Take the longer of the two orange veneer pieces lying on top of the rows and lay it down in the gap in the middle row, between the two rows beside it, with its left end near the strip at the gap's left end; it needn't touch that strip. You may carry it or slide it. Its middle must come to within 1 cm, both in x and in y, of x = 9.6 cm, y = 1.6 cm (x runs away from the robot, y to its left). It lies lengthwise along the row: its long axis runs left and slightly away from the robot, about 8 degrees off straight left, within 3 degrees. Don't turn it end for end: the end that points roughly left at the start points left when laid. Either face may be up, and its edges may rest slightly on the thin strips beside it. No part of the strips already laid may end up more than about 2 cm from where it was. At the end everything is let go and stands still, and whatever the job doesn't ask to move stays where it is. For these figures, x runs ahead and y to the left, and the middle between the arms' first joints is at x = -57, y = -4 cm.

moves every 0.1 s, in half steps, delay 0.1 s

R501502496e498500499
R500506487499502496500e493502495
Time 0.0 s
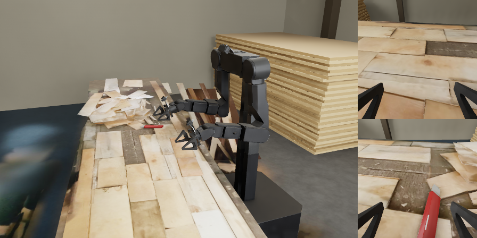C520 R462679745413537468465500594099e572676795 L499678634412535467465502594100e616676666

R505516468501504490500e485502488
R511522446503504486500e477504481
R516524425500504481500e467504473
R524524415501504479500e463504468
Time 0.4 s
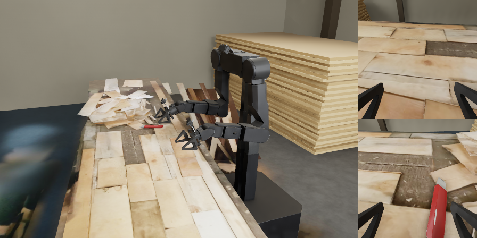C520 R464683740415546473470501595099e569676793 L499678634412535467465502594100e616676666

R533524408501504479500e460504464
R543524405501504479500e459502460
R552522402503502480500e458502457
R559516406501504479500e457500455
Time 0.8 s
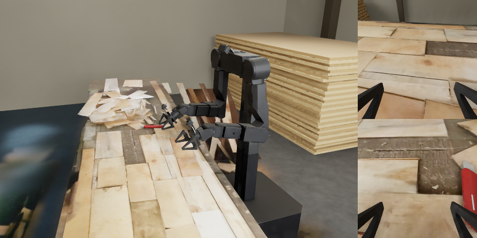C520 R472689724423560479477504597099e562677787 L499678634412535467465502594100e616676666

R566512411501504479500e457498455
R568506416502502484500e459496455
R568504422500500487500e464496457
R564504434500500489500e467494461
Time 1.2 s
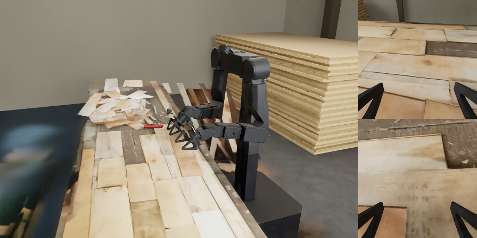C520 R484691711431570483482506598099e555677780 L499678634412535467465502594100e616676666

R558502444500500489500e472494465
R548500456498500493500e477494470
R533498467497500497500e483496477
R520500480e488496485
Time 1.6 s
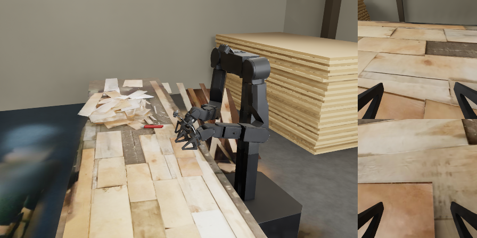C520 R497692700437576484485509598099e550676773 L499678634412535467465502594100e616676666

R506498489e493498491
R498496495
R495496496
R495496496
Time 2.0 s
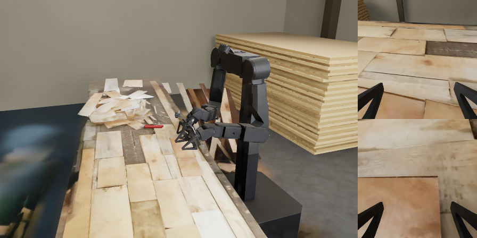C520 R499693699438577483484509598099e549676772 L499678634412535467465502594100e616676666

R497496497
R497496497
R497498497
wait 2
L502500505502502494500
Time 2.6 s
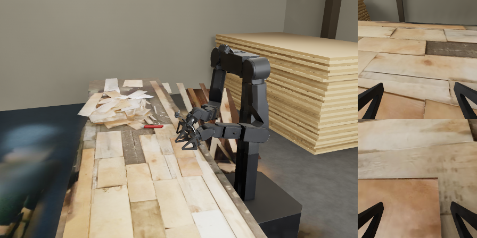C520 R499692699437576483484509598099e548675772 L499678634412535467465502594100e616676665

L507502511506506489500
L508498520508510484500
L511496523509512480500
L510498527509512480500
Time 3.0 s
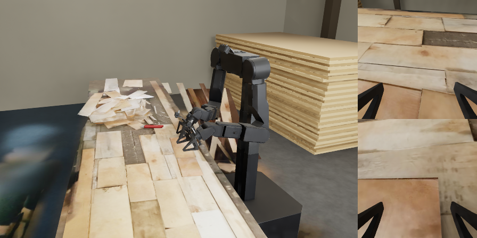C520 R499692699437576483484509598099e548675772 L502681637416547473469500595100e616676665

L508500526509512480500
L505506527509514480500
L506510524507514479500
L506518524509512480500
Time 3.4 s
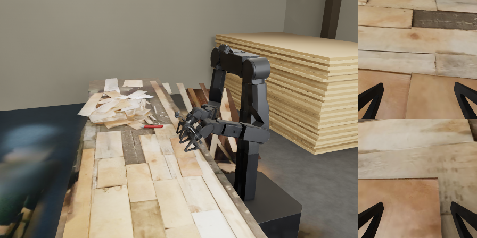C520 R499692699437576483484509598099e548675772 L504684643423562483476496597100e616676662

L503522520509510482500
L502524518508510484500
L502526511505508485500
L502518505503506491500
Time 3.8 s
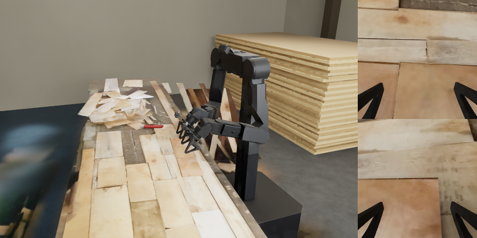C520 R499692699437576483484509598099e548675772 L506689648431573494483492598100e614676660

L499512504502504494500
L498506499
L496504499
hold
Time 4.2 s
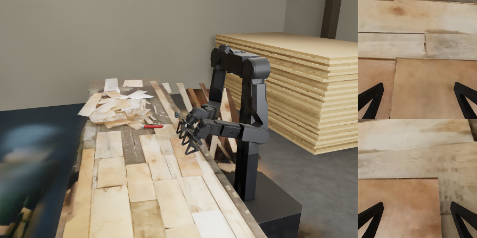C520 R499692699438576483484509598099e548675772 L507691649435576497485491598100e614675660

hold
hold
hold
hold
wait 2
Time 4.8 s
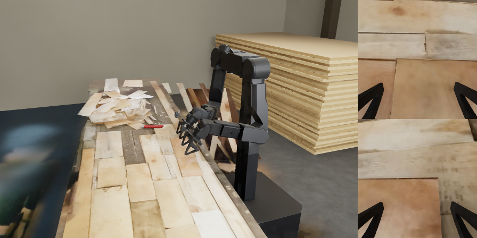C520 R499692699438576483484509598099e548675772 L506692649435576497485491598100e613675659

hold
R503506499501502498500 L502506501
R504516499 L504514501
R504520499 L506520502
R507524505503504499500 L509526503501502498500
R507528505 L509528503
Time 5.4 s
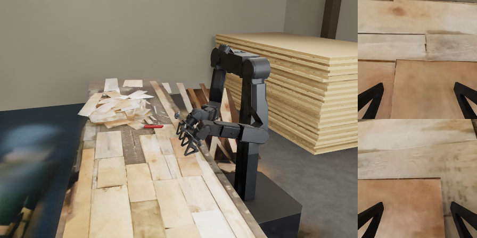C520 R499694698437576484485509599099e549675771 L505693649434575497485491598100e613675659

R511528504e502500505 L513530505
R512528508e501500509 L513528507
R506522506 L513526507
R503518510 L511522504
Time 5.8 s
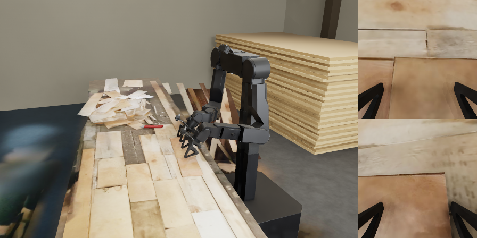C520 R500697697437576484487510599099e549675770 L506696649434575497486491599100e614675659

R505518510 L511520504
R505516510 L513520505
R504516512 L513520505
R504514512 L513518505
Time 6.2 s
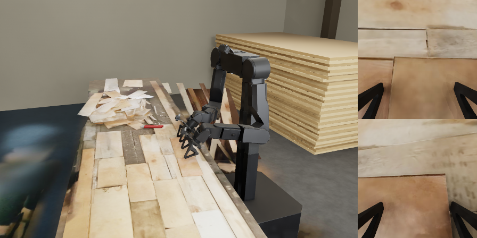C520 R499697696436575483487510599099e549675770 L506696649433575497486491599100e615675659

R504514512 L513518505
R502512511 L513518505
R502512511 L511516504
R500500500500500500500 L500500500500500500500
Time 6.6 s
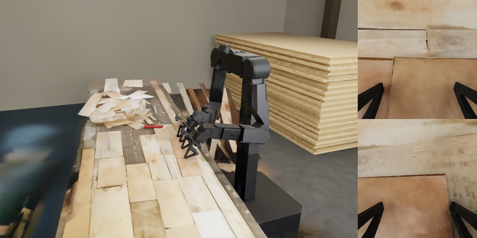C520 R499697696436575483486510599099e549675770 L506697649433574497486491599100e615675659

hold
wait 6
R500500500500500500478 L500500500500500500463
R500500500500500500478 L500500500500500500463
R502500501500500500489 L499500502500500500477
